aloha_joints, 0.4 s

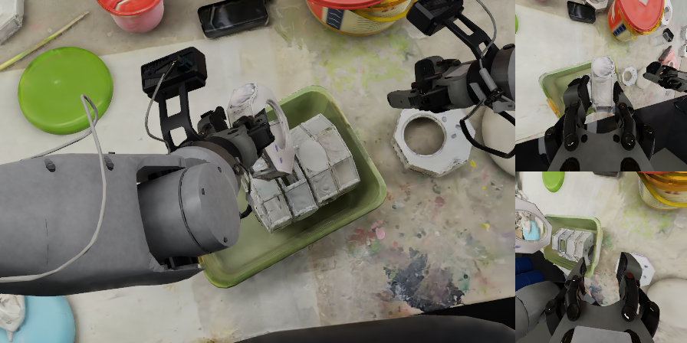R joints -38 -40 46 -84 -6 -10 65, 500 -201 185, 26 59 -76, 54 -75 -40, 57. L joints -41 -72 46 -117 -103 21 30, 444 18 258, 59 -28 -76, 11 -90 42, 38. Camera 188 24 1027, 25 -2 -97, -8 -100 0
[-0.709, -1.260, 0.803, -2.040, -1.801, 0.369, 0.530, 0.31, -0.672, -0.706, 0.808, -1.473, -0.100, -0.181, 1.137, 0.47]

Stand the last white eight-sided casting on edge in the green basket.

[-0.711, -1.343, 0.735, -2.034, -2.037, 0.532, 0.649, 0.00, -0.590, -0.732, 0.749, -1.317, -0.231, -0.496, 1.208, 0.48]
